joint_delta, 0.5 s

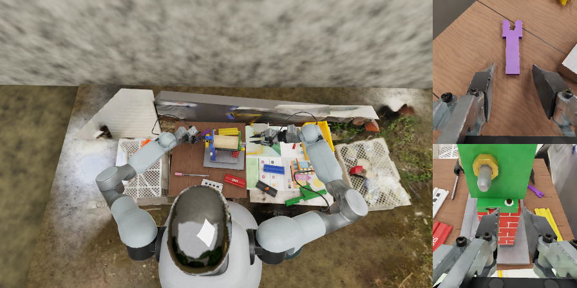R joints -10 25 -31 78 46 5 -70, 475 -205 236, 7 86 -50, 100 -7 2, 23. L joints 12 -50 47 -72 -48 18 18, 583 84 14, 42 -56 -72, -80 -59 -1, 37. Camera 63 -34 1337, 33 1 -94, 3 -100 0

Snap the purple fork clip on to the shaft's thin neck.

R500500500500500500500501 L500496501505501498500463
